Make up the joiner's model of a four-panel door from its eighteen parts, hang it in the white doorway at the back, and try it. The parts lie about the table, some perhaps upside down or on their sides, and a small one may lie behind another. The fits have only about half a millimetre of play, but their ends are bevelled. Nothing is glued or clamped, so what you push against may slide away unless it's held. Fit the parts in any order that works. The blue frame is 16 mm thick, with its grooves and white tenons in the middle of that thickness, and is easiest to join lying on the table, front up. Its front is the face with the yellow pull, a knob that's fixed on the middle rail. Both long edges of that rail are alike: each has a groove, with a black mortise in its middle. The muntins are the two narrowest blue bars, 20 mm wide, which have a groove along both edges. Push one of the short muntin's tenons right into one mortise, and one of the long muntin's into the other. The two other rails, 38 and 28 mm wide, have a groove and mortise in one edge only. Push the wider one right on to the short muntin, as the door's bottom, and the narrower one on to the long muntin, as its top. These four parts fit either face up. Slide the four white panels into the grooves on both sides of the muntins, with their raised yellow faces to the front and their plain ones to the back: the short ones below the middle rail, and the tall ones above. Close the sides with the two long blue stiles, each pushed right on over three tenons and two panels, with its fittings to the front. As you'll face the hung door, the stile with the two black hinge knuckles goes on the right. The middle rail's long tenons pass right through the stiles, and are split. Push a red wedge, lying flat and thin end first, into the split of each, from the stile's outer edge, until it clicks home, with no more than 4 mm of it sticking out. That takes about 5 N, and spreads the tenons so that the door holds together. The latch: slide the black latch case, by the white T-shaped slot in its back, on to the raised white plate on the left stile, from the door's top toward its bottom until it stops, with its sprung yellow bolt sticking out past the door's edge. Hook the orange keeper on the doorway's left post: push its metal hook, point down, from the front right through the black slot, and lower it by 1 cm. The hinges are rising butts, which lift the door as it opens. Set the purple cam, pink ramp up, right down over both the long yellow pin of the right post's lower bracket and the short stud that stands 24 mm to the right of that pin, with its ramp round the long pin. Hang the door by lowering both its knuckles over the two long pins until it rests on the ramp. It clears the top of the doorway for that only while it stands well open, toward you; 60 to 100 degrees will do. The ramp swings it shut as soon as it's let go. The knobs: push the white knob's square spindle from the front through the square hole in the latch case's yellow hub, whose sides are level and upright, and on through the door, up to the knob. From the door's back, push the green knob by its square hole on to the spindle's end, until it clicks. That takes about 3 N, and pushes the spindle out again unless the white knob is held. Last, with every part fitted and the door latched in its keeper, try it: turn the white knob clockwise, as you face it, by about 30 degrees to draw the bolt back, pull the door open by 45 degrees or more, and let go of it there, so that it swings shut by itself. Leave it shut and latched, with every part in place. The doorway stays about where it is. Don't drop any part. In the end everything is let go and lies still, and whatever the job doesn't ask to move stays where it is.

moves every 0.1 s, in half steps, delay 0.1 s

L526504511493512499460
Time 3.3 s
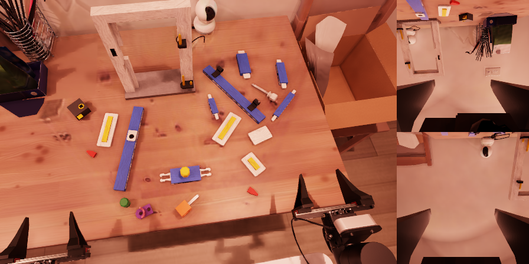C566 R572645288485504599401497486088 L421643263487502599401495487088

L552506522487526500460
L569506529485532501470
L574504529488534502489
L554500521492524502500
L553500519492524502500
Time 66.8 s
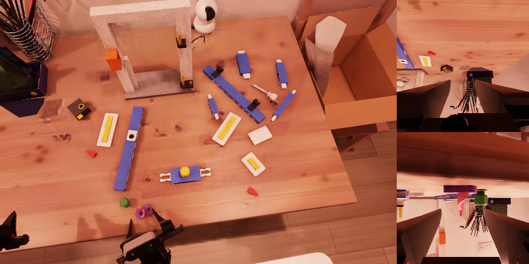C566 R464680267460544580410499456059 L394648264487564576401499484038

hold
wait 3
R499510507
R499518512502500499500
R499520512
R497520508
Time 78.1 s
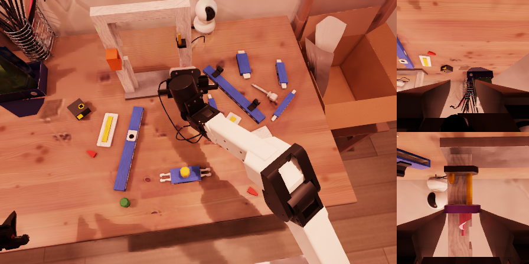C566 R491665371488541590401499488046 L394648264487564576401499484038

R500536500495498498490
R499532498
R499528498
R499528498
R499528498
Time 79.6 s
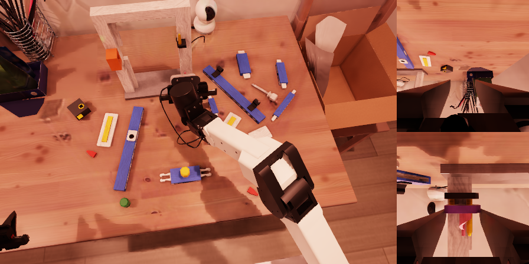C566 R491673371488542590401500487046 L394648264487564576401499484038

R499520498
R499518498
R499518498
R499518498
R499514498
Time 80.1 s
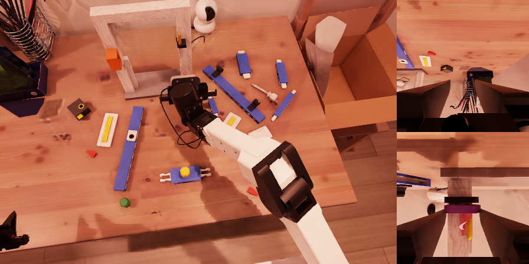C566 R491675371488543590401500487046 L394648264487564576401499484038

R499510498
R502508499
R502508499
R502508499
R502506499
R500502496
R497498495500500500490
R497498495500500500514
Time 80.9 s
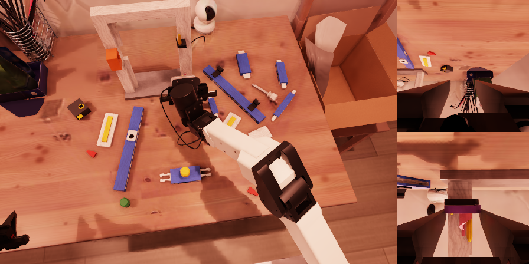C566 R491675371488543590401499487046 L394648264487564576401499484038

R500500496499500498511
R500500496499500498509
R499492498
R497490499
R498488501
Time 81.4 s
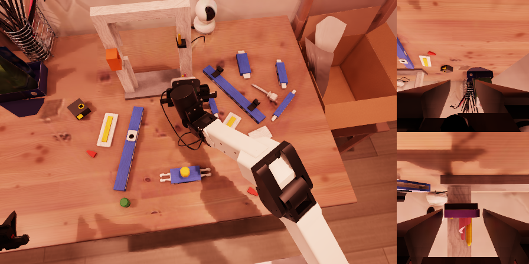C566 R491677370488544589401500486055 L394648264487564576401499484038

R502484478 L516508518496500500500
R508478455500500500500 L531516538492502502500
R528470472494506501500 L541518548491500505500
R547468500490512503500 L542516550492496506500
R556480511488512502500 L536512542494494505500
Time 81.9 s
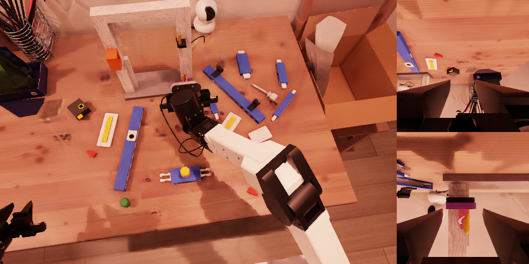C566 R493674364488546588401500487055 L401650271489567573401497488038

R568486521485514501500 L538510539498492505500
R568482525483516502500 L547504538502494508500
R566480526481516503500 L554504542504494507500
R570480522480516504500 L556504538505494506500
R574482515480516504500 L560500532508492507500
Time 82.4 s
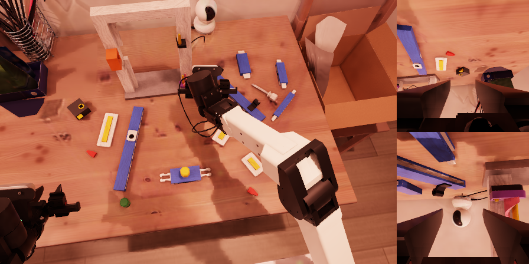C566 R509670370499557582400498500055 L415652281486567573401492489038

R575482513480516504500 L561496529508492507500
R573478509481516503481 L557500535510492506500
R574478504481516503481 L554502542511494503500
R573482498480518504488 L552500547513494502500
R574490495480518506500 L555502544514494501500
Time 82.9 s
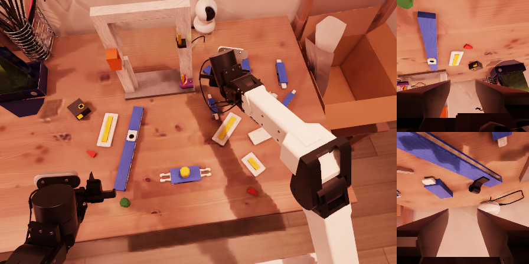C566 R527667373508569572401497514038 L431654289483563576401488488038

R575500492480518506500 L559506539514494501500
R576510489480518504500 L560506536514494501500
R573512489482520505500 L562506533516496501500
R571522485480520506500 L564508527515496499500
R569526484480520506500 L564510523515496499500
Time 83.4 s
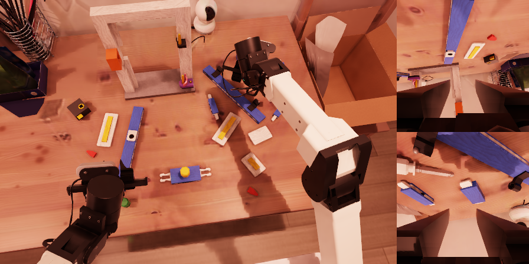C566 R545667371515579559405496530037 L448657297483556581401488487038

R568526482480520506500 L565510516517496498500
R567524481480520506500 L565512511516496496500
R566524479480520506500 L566512510514496497500
R564522475482520505500 L565512504516496496500
R561520475483520507500 L566516497516496496500
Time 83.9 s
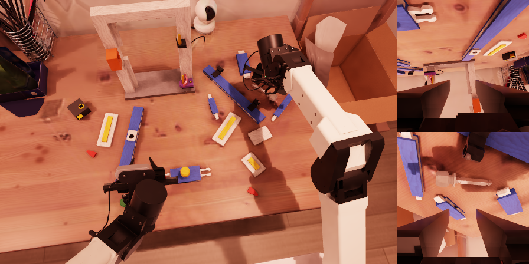C566 R561672367520587544411497546037 L465661300485548586401491488038

R558520474483520507500 L565516495515496494500
R554520474485518506500 L564516489515496494500
R548520475487516505500 L560516484515496494500
R538518478487514505500 L551516485512496493500
R529518482490510503500 L539514488511496494500
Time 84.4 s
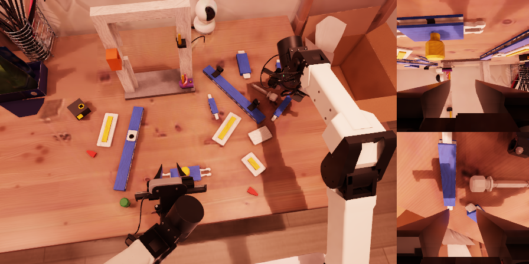C566 R573676362521592532419499558037 L482666297488540591401497488038

R518518486492506502500 L528514490509496495500
R511518492494504501500 L521514489508496498500
R511514494496504500500 L516512492508496498500
R510512493 L509508495506496499500
R506504495 L502510499
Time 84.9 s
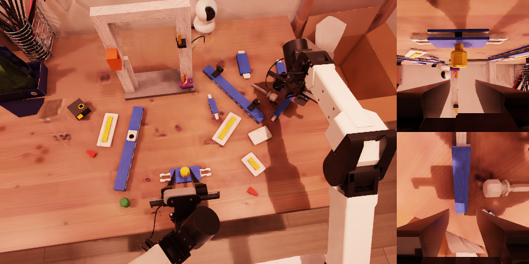C566 R577680360521594527421500562037 L490669295489535593401500489038

R504500498 L498512501
L499516503
L501516502
R503500496 L498516501503498501500
L496512500
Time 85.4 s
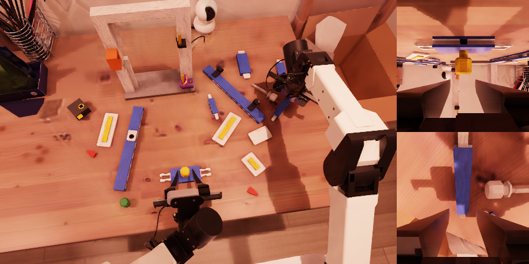C566 R577680360521594526421501562037 L492672295489534593401501488038

L496508500
L496504500
L495504498
L493504499
L493504499
L495504498
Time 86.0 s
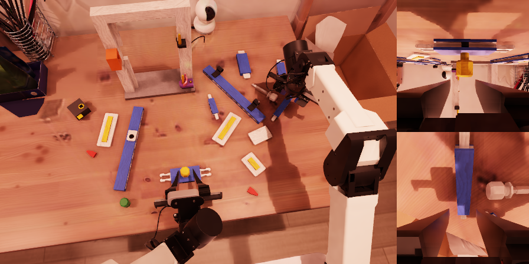C566 R577680360521594526422501562037 L492673295490533594401502488038

L496502500
hold
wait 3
R502512504 L498508505
R503524505 L494516510500498500500
R503530505 L497518511
